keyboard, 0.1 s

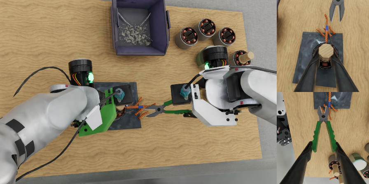R 287 572 117, -19 98 -3, -10 1 100, 36. L 173 639 117, 78 61 13, 16 0 -99, 17. Camera 712, 31 93 21, 95 -32 0

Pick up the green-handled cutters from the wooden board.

R> a1 w1 x2 L> x13
